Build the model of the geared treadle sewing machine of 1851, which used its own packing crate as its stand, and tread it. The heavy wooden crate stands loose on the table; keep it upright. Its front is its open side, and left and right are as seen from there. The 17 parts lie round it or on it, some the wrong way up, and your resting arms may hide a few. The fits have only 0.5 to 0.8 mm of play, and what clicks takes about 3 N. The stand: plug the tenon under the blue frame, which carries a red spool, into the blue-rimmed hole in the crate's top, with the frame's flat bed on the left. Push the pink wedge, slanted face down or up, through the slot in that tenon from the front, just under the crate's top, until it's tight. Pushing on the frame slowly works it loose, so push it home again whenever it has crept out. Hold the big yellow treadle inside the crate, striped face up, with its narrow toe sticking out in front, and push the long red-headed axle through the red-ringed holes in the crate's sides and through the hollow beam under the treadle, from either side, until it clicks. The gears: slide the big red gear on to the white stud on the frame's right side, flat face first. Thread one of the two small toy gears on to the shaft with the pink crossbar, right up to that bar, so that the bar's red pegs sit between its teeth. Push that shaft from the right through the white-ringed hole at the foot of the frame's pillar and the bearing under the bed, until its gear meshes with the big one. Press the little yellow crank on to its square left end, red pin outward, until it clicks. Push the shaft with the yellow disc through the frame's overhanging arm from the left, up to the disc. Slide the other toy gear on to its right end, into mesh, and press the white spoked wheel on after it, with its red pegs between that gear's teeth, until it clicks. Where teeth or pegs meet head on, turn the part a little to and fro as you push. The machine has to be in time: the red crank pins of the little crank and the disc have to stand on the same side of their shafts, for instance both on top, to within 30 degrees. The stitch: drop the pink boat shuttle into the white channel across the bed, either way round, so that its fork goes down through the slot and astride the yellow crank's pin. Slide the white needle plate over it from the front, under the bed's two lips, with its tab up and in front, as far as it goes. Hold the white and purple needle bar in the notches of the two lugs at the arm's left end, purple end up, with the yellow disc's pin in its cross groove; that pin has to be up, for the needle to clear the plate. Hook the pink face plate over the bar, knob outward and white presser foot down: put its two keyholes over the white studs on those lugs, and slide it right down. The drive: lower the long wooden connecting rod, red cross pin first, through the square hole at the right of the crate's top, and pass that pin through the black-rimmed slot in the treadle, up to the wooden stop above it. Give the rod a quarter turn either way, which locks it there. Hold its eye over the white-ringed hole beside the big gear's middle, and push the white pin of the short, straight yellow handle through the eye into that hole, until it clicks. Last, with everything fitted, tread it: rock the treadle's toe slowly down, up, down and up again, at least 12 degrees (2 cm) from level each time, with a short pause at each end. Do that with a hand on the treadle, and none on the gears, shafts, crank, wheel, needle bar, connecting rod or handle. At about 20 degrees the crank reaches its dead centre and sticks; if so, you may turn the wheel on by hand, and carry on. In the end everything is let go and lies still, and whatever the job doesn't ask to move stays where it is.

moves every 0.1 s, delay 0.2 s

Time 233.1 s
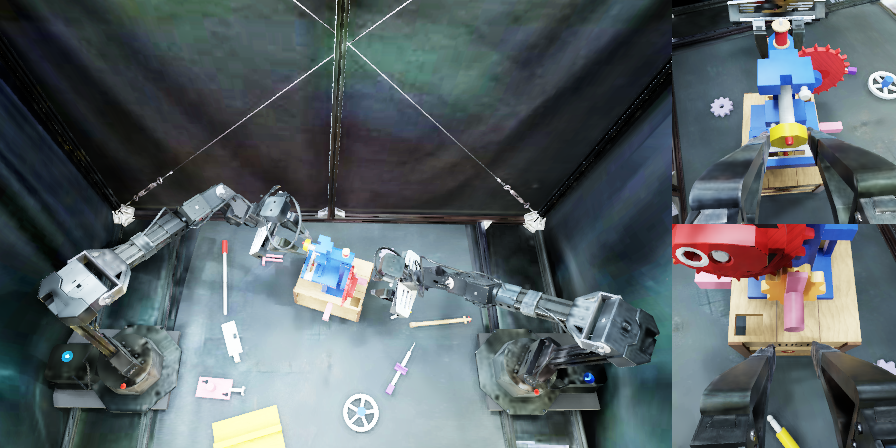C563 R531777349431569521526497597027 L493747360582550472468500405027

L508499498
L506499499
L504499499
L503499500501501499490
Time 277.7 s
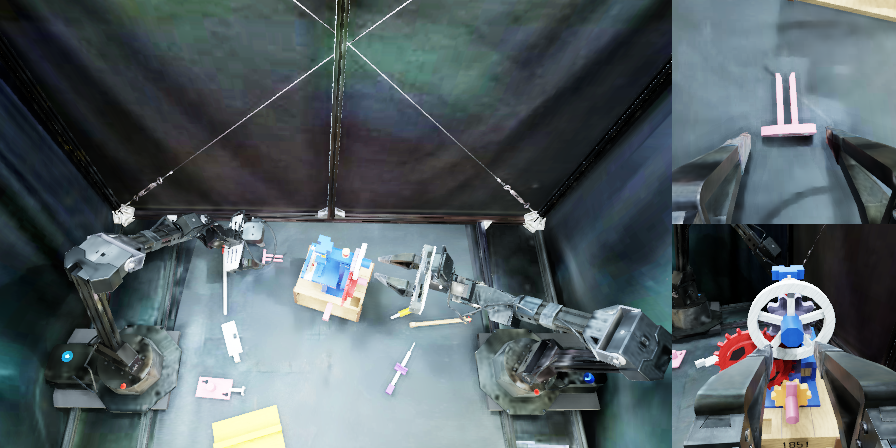C563 R530746350404500528528500596031 L460806379562579498498500400059

L503502500
L502500501
hold
hold
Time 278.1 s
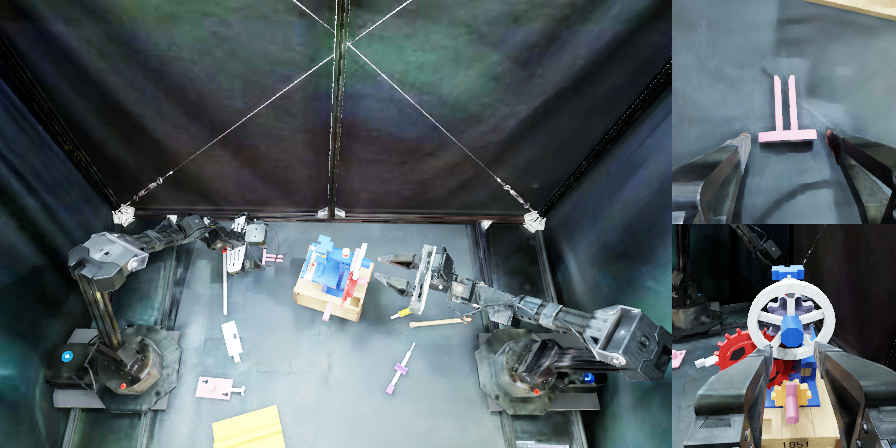C563 R530746350404500528528500596031 L461808379561579499498500400059

hold
hold
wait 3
L500499501500500500474
L500499501500500500474
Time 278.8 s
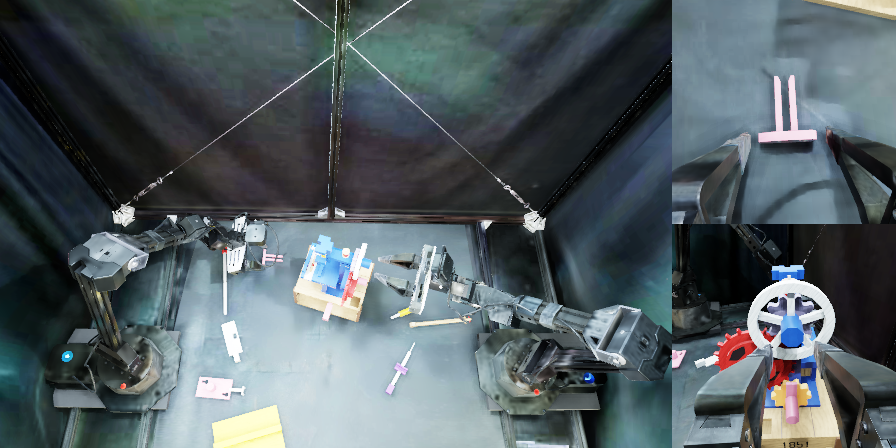C563 R530746350404500528528500596031 L461808379562579499498500400059

L500500500499500500486
L500500500500500500491
L500500501500500500491
L500500501500500500491
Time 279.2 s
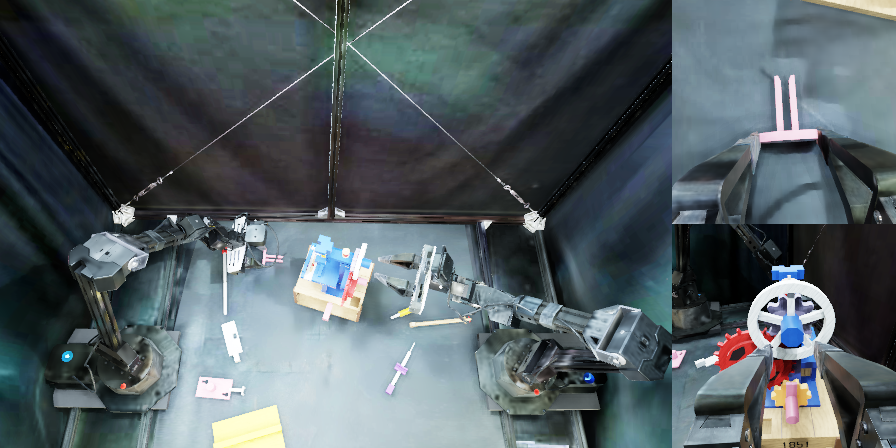C563 R530746350404500528528500596031 L461808379562579498497500400043

L500480505503503498490
L500459509507506497490
L502443505517517494490
L502438499526528493490
L502442492530533493490
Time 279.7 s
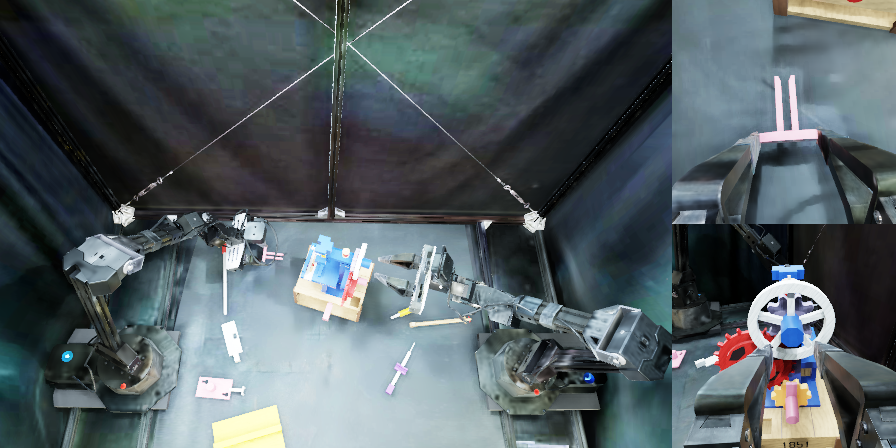C563 R530746350404500528528500596031 L461801379563578498490505401043

L502446488530533493490
L501450486530532493490
L500453484529532493490
L502458481529532493490
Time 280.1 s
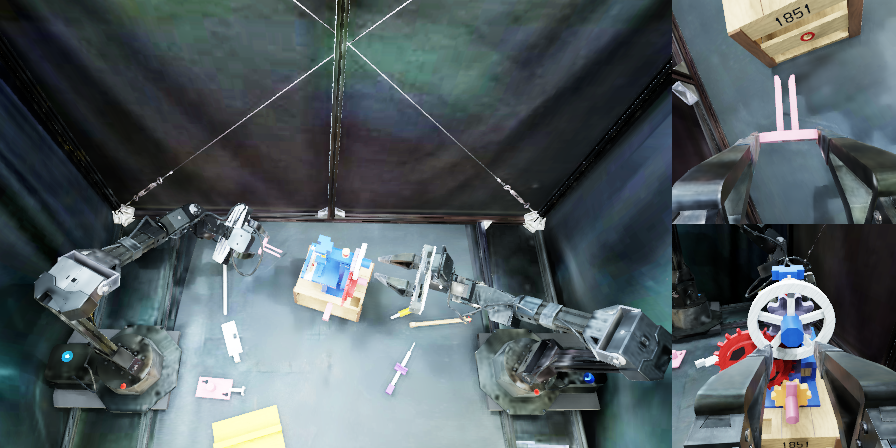C563 R530746350404500528528500596031 L463782376569573497454540421043

L505461478530533492490
L508464480530532492490
L509466481529530491490
L512468485530530490490
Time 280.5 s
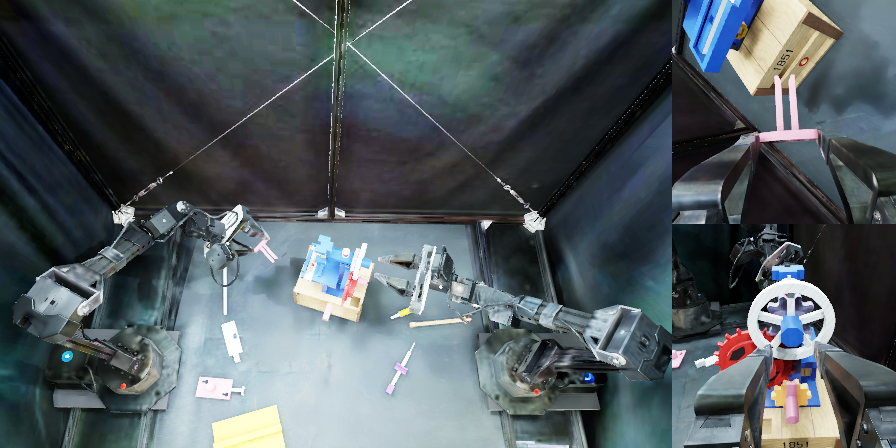C563 R530746350404500528528500596031 L464767370573568494434568467043

L513469487531530490490
L516476489530529490490
L518480491529529490490
L521482493529528490490
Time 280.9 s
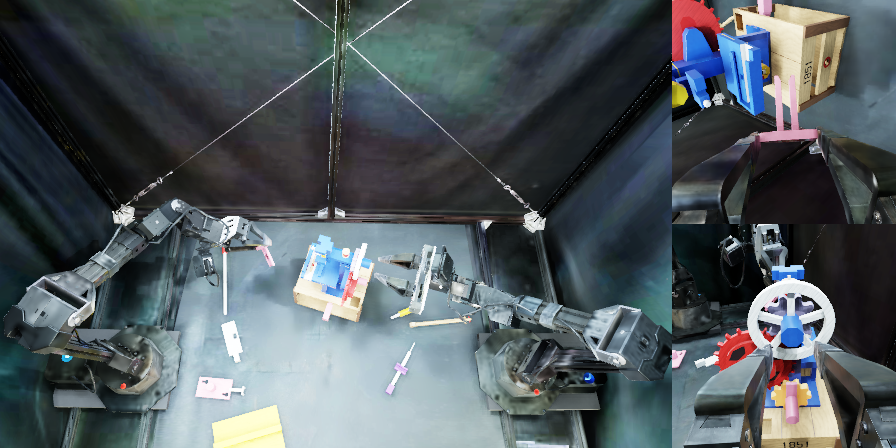C563 R530746350404500528528500596031 L467757366577563490440577522043

L523484494530528489490
L527486496531528488490
L528488497531527487490
L530491499531526487490
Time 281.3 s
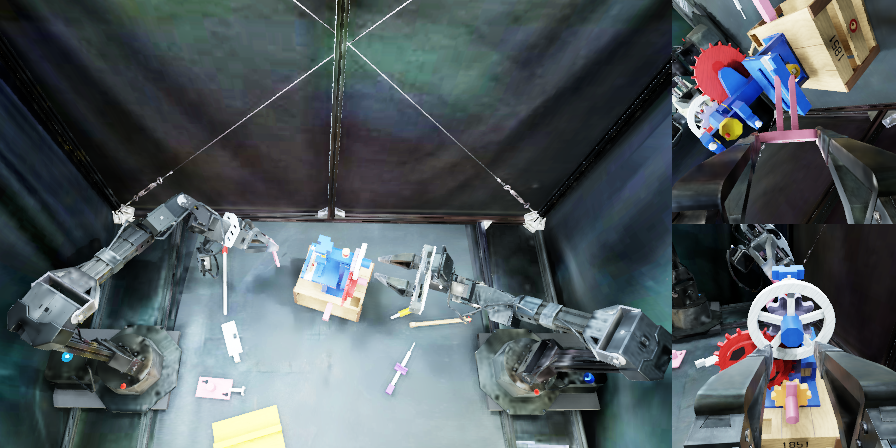C563 R530746350404500528528500596031 L474751363580558485467564570043

L531492500531525486490
L530495499530523486490
L528496497529522487490
L524506495523518489490
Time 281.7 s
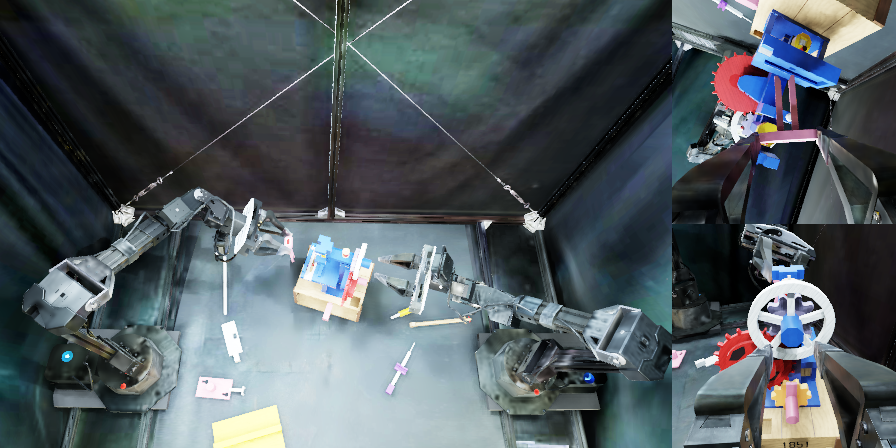C563 R530746350404500528528500596031 L484749363583552480504531595043

L521514494518515491490
L513511496510508495490
L507504498504503498490
L503499500
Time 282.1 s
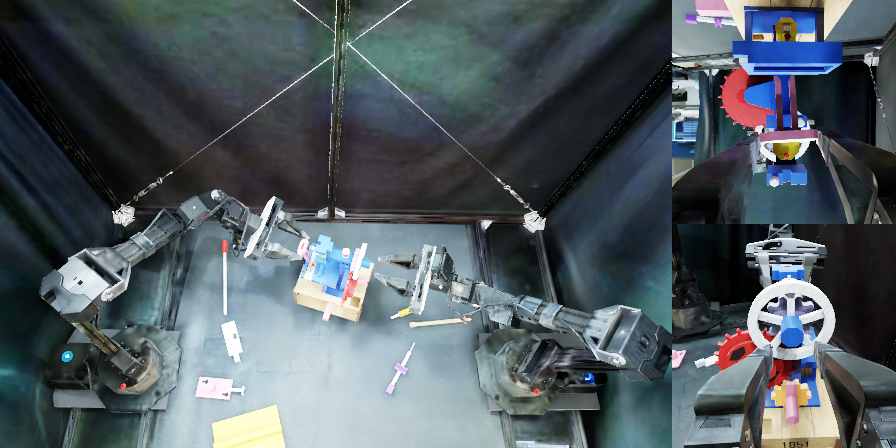C563 R530746350404500528528500596031 L491751361584548475528502596043

L502498500
L502498500
L502498500
L502499500
hold
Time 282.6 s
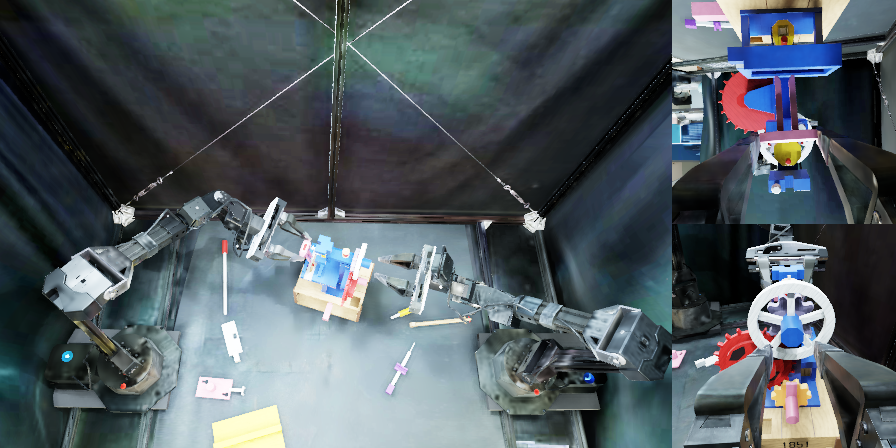C563 R530746350404500528528500596031 L492752361584548475529500596043

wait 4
L502502499
L503505499501500502490
L503507499502500503490
L502507499502500503490
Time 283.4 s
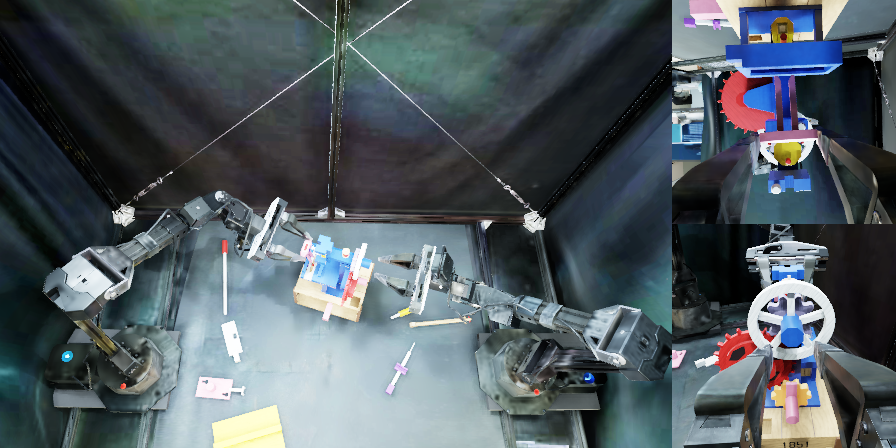C563 R530746350404500528528500596031 L493752361584548475529499596043

L501507500501500503490
L501506500
L500503501
L499502500
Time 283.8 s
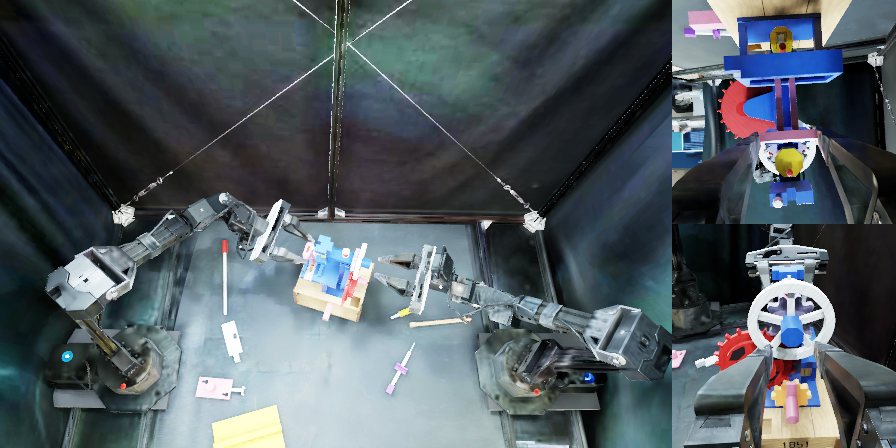C563 R530746350404500528528500596031 L494754361583551475530497595043

hold
hold
hold
hold
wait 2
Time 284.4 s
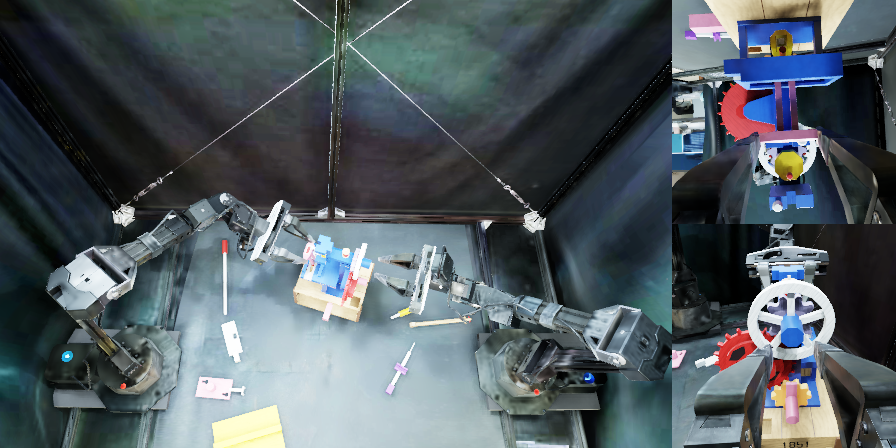C563 R530746350404500528528500596031 L494755361582551476530498595043

L500501500500500504490
L501502499501500507490
L504501498503500508490
L506500498504500509490
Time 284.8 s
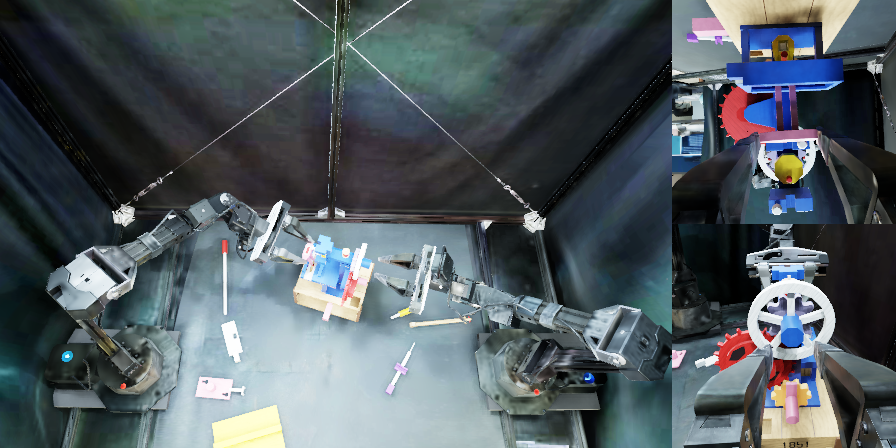C563 R530746350404500528528500596031 L493755361581554476529500596043

L506499497505501510490
L505498497505502511490
L505500497505502510490
L505501499504502509490
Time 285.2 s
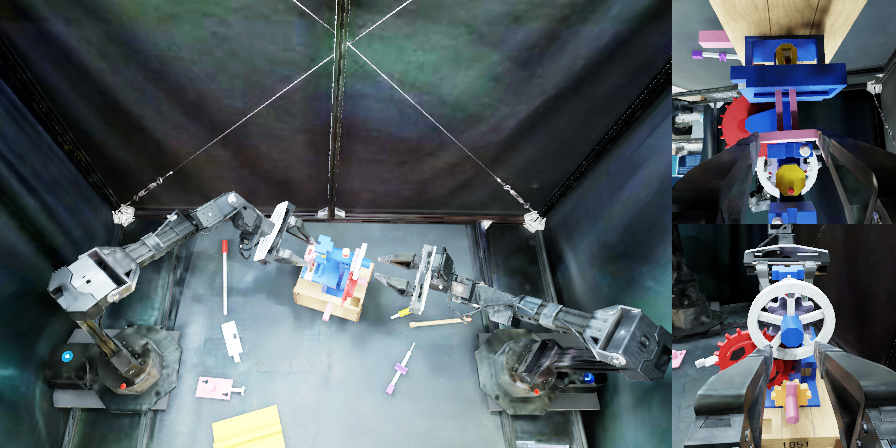C563 R530746350404500528528500596031 L495756360573564477529501596043

L504503499503501506490
L502506499502501503490
L500507499
L500500500500500500490
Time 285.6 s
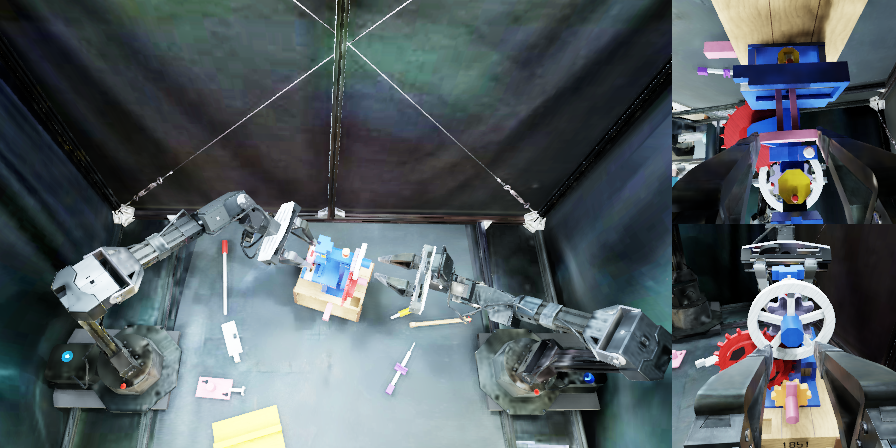C563 R530746350404500528528500596031 L496756359567571479530500595043

L500500500
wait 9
L502500501501500499490
L503500503502501498490
L504501503
L503502502
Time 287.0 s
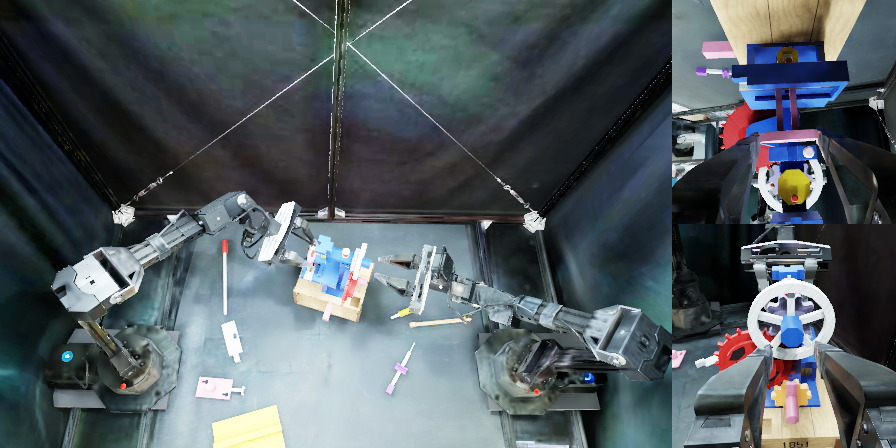C563 R530746350404500528528500596031 L496756359567571480530499595043

L502504502
L501505500
L500507499
L498509498499500501490
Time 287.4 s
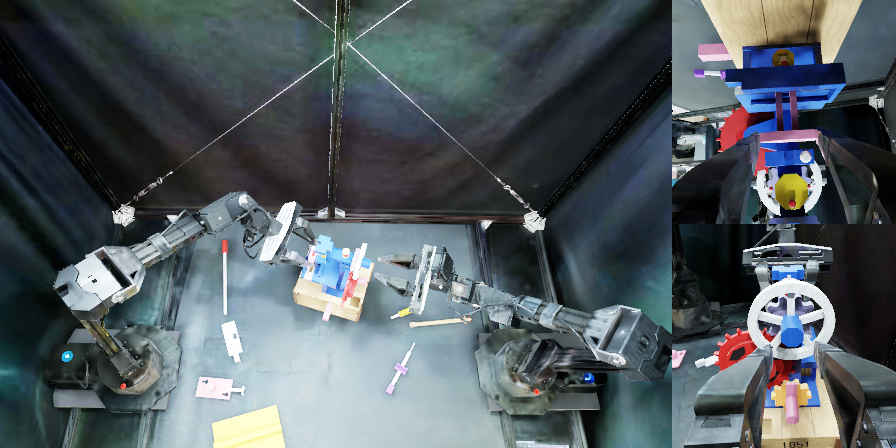C563 R530746350404500528528500596031 L497757360567571480530498595043

L498509498
L499509498
L499508499
L499507498
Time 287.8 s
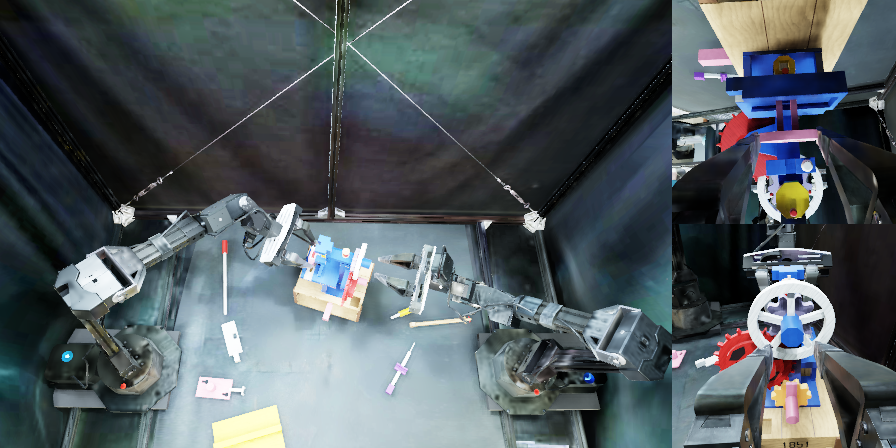C563 R530746350404500528528500596031 L496759360567571480530498595043

L499507498
L499508499
L500510499
L499510499
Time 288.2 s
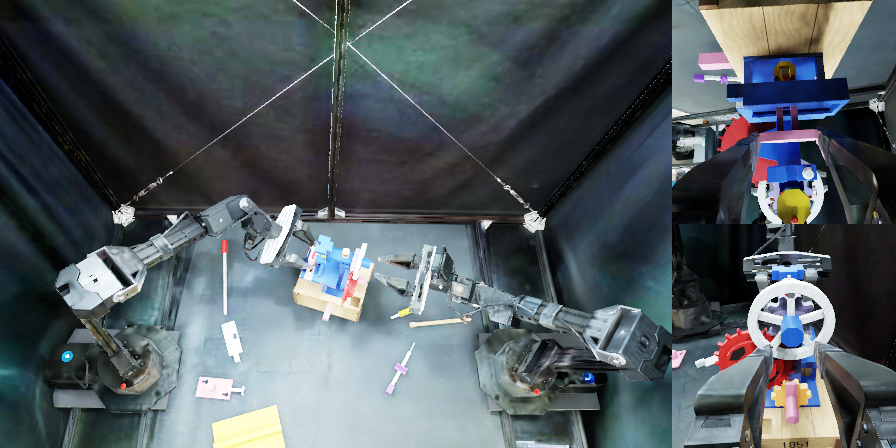C563 R530746350404500528528500596031 L496761360567571480530498595043

L499509499
L499510500
L499509500
L499504501
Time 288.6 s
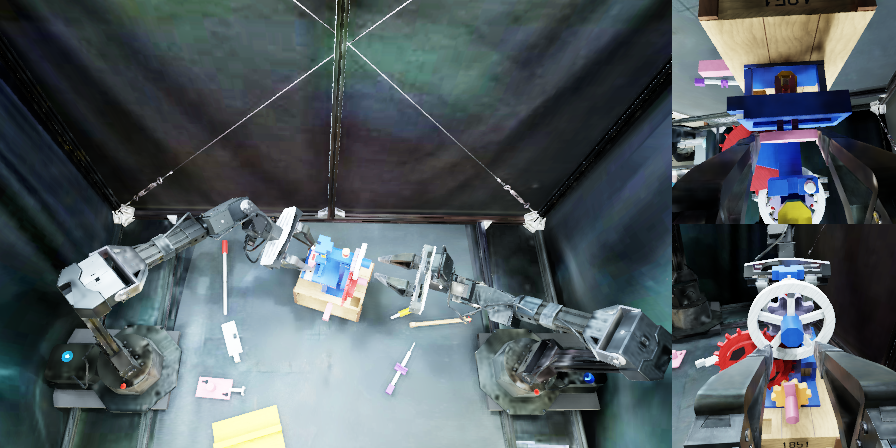C563 R530746350404500528528500596031 L496763360567571480531498595043

L500500502
hold
hold
hold
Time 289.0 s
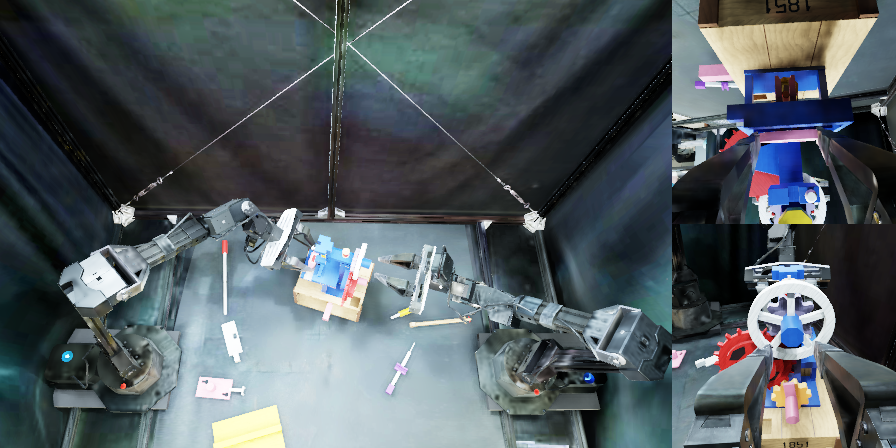C563 R530746350404500528528500596031 L496765360567572479531499595043

hold
L500499502
L500499502
L500499502
L501498501
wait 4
L501497501501500499514
L502494501501501499514
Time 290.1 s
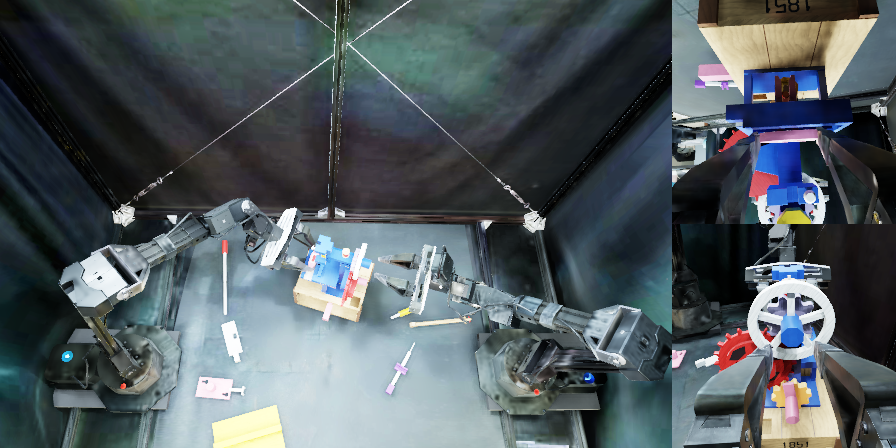C563 R530746350404500528528500596031 L496765360567571479531499595043

L496486503501501499510
L489481504
L487484504
L488489503
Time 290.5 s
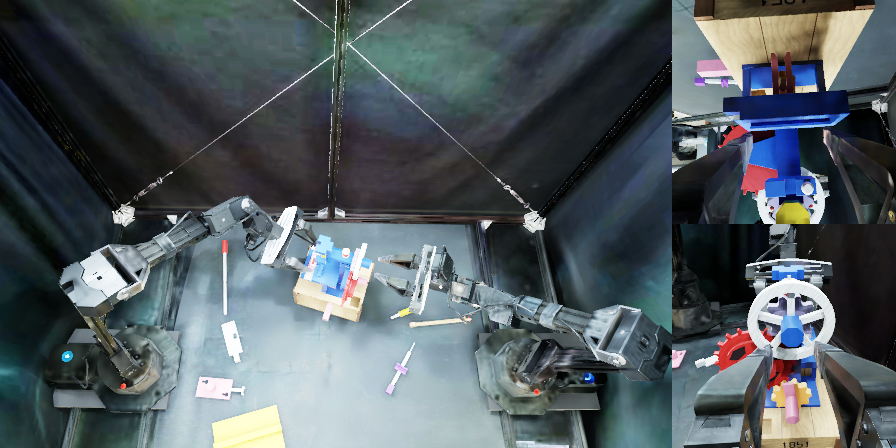C563 R530746350404500528528500596031 L496763360567571479532498595056

L490495502500499501500
L491498500
L493499499
L495500498
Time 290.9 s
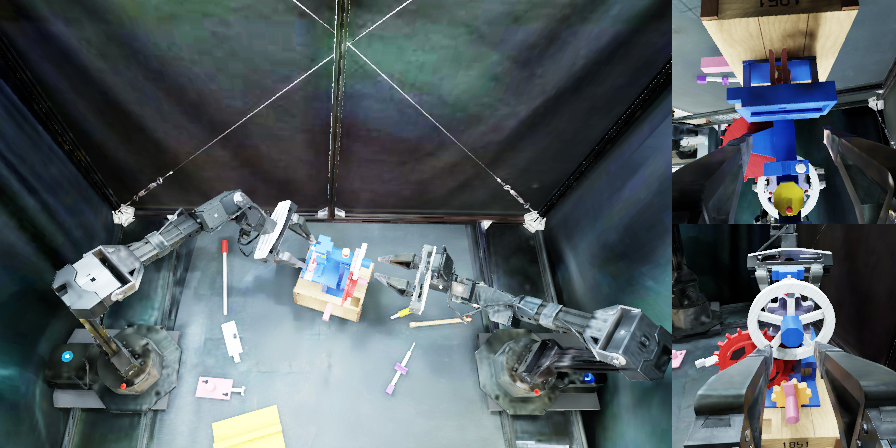C563 R530746350404500528528500596031 L493759362567571479532498595056

L496500497
L496501497
L496501497
L496501497
L497502498
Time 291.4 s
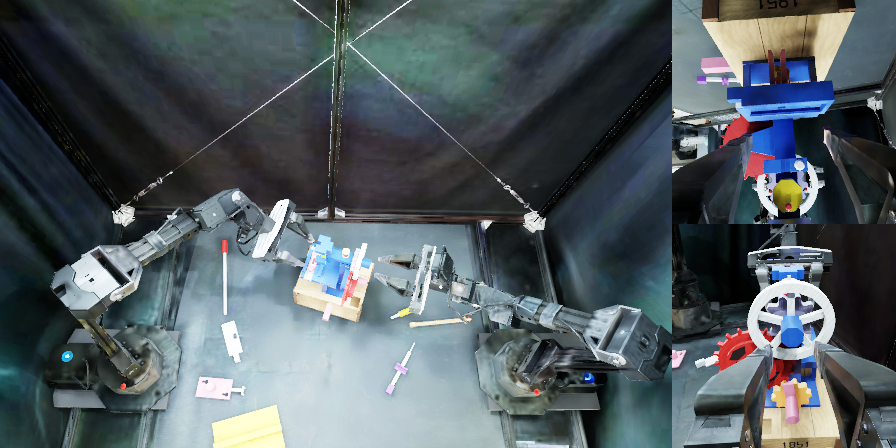C563 R530746350404500528528500596031 L492759362567571480531497595056

L498501499
hold
hold
hold
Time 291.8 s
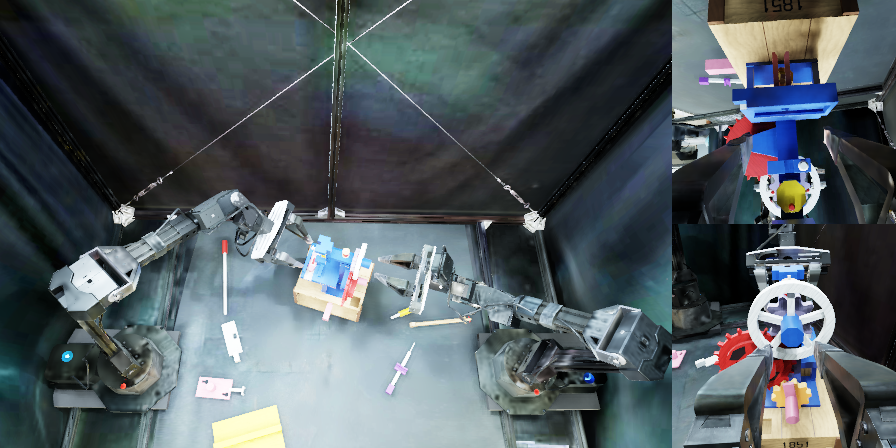C563 R530746350404500528528500596031 L491759362567572480531498595056

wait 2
L480490494499501501476
L460480489499501503476
L469462481498498496487
L488452474498495489500
L519448470495490480500
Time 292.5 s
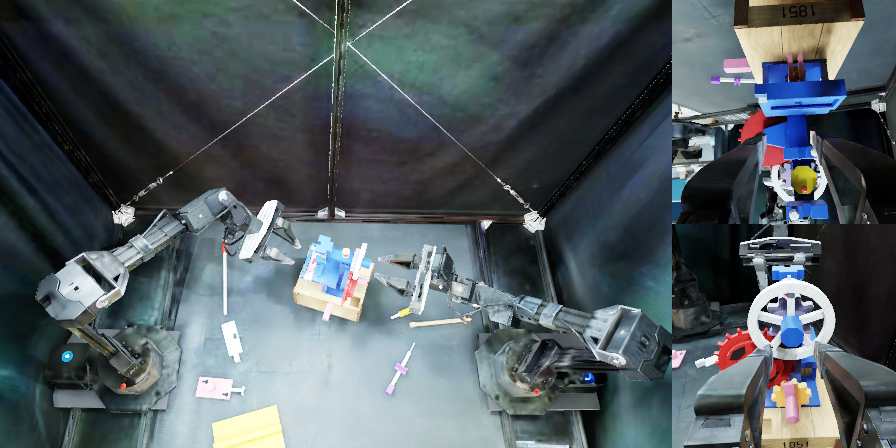C563 R530746350404500528528500596031 L484754359566572479531499595033

L540449470492486475500
L551450471486482473500
L552449473482478472500
L542455479476474474500
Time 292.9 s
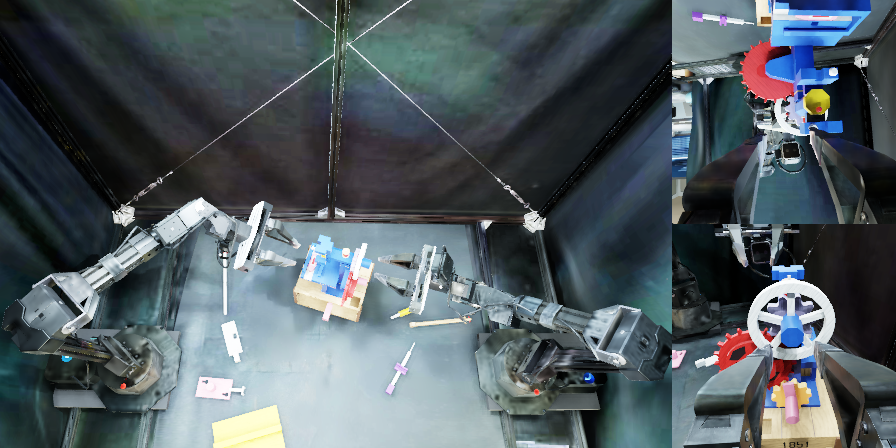C563 R530746350404500528528500596031 L489736351584553486516499599033

L533462483471472477500
L520480489467471483500
L511494492464471487500
L499515492463470494500
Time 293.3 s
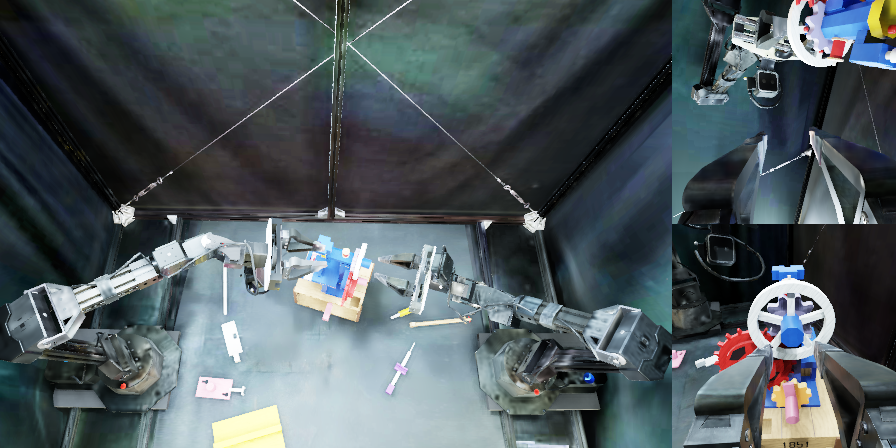C563 R530746350404500528528500596031 L503720344597523506488526596033

L491531491461471500500
L482549485462472506500
L475560481465473511500
L468566475468476515500
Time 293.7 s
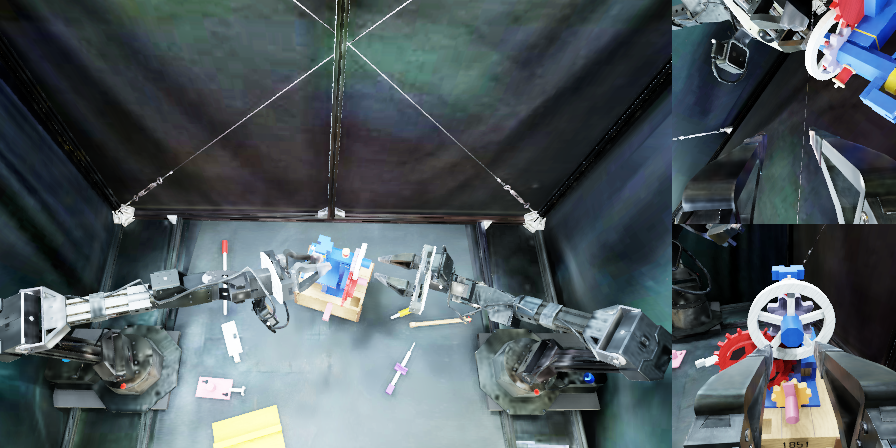C563 R530746350404500528528500596031 L502724341591524532460565564033

L463567472471479518500
L459565470475482520500
L456563467477483521500
L453558465480485522500
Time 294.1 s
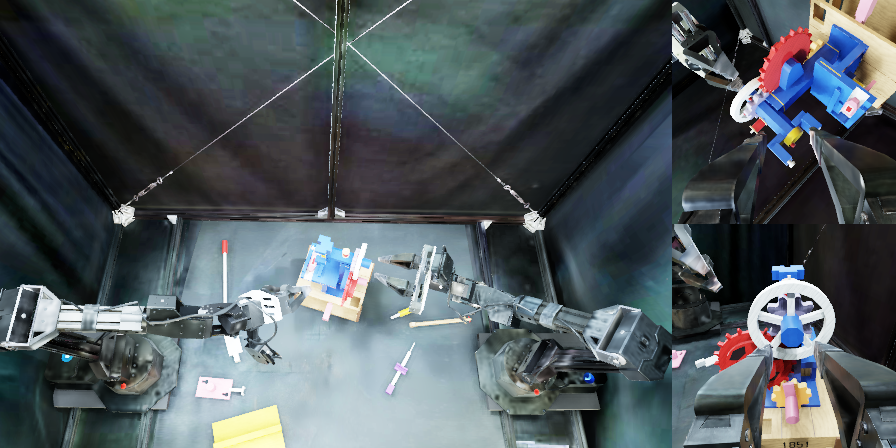C563 R530746350404500528528500596031 L489745333573553543435573522033

L451555464483487523500
L447550464485489525500
L444547464487490526500
L441544464489491528500
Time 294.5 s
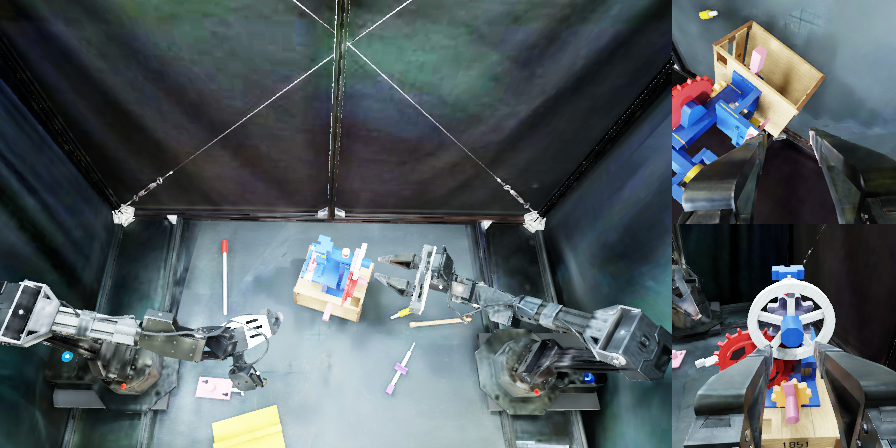C563 R530746350404500528528500596031 L472763322548578539417555491033

L439542464490491530500
L436538465491492532500
L434535466493492534500
L474538485495495523500
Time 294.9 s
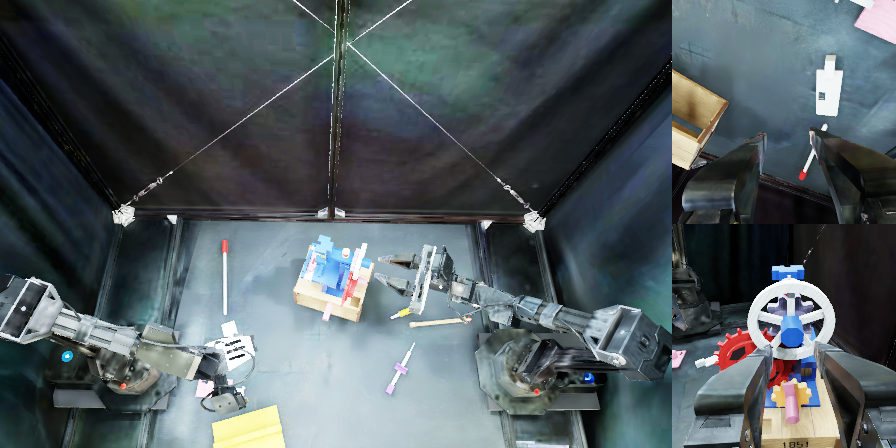C563 R530746350404500528528500596031 L451777310516594530407524473033

L514542503498498513500
L527543514499499505500
L523539515500499500500
L515524509
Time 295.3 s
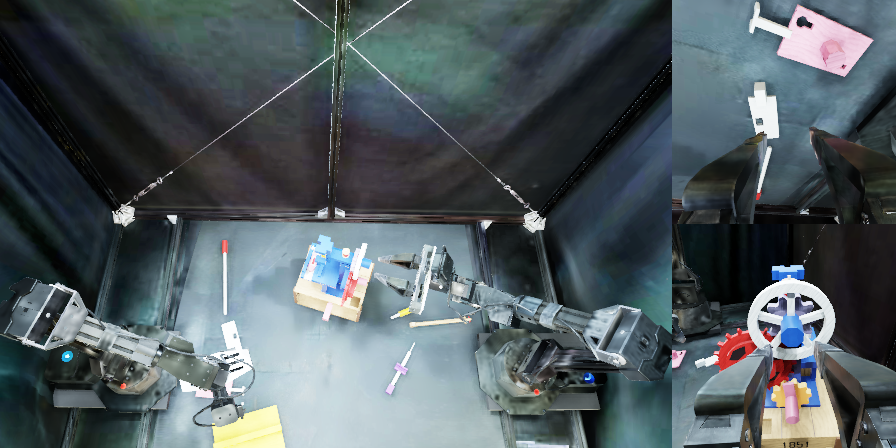C563 R530746350404500528528500596031 L443790306490597524406499466033

L505513504
L500506502
L499505501
L498505501
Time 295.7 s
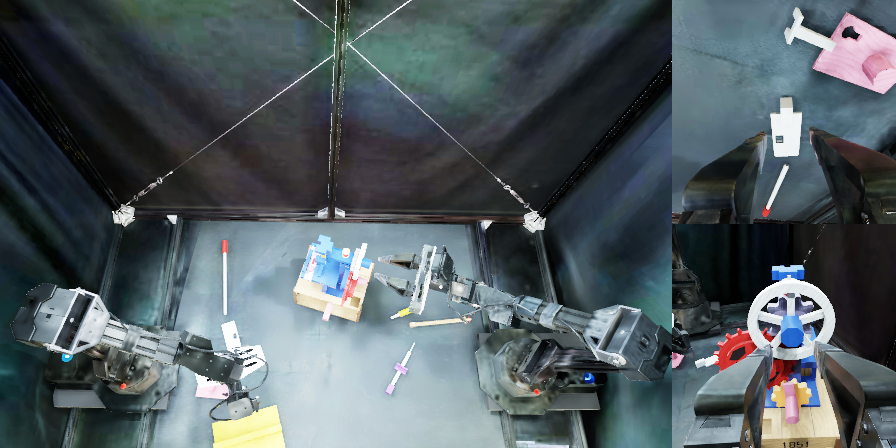C563 R530746350404500528528500596031 L448797308493597523406501465033

L498505501
L499503501
L499502501
hold
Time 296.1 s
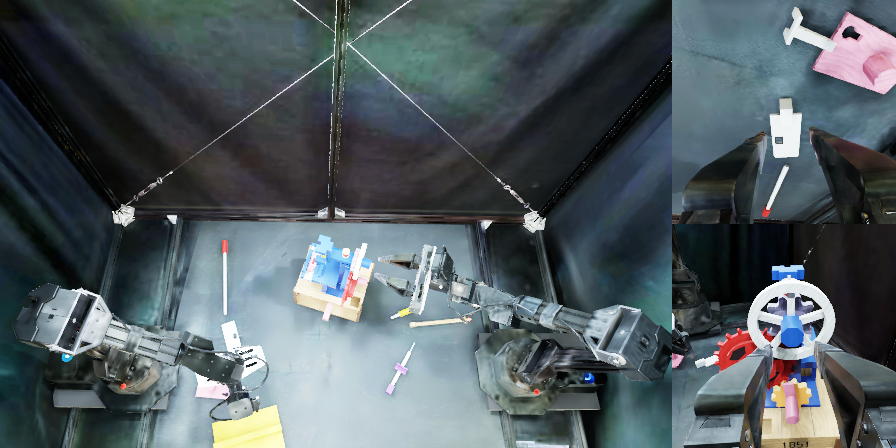C563 R530746350404500528528500596031 L448797308492597524406500465033

hold
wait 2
L499508502
L499515504
L499517505500498500500
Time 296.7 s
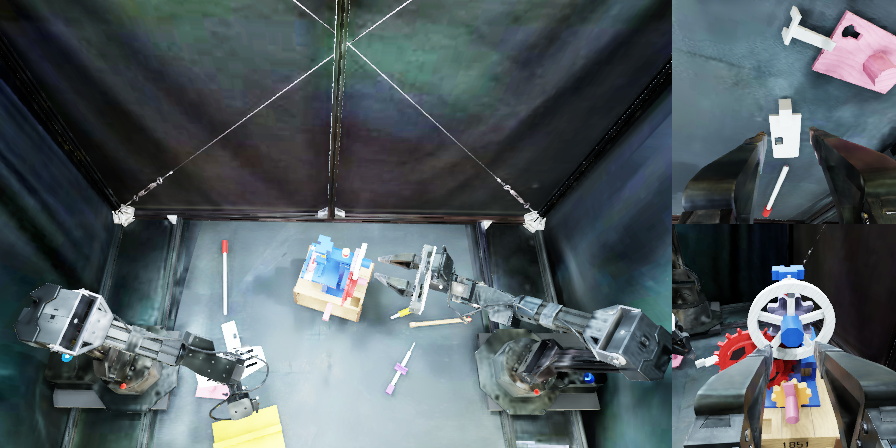C563 R530746350404500528528500596031 L448798309491597524406500466033

L500515505
L499512504
L499507502
L499506502
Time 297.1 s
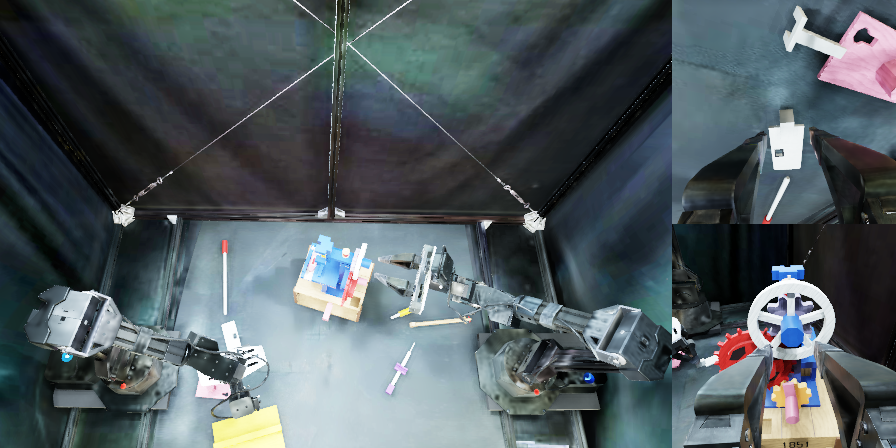C563 R530746350404500528528500596031 L448803310491597524406499466033

L499507502
L500508503
L500508503500500500500
L499507502
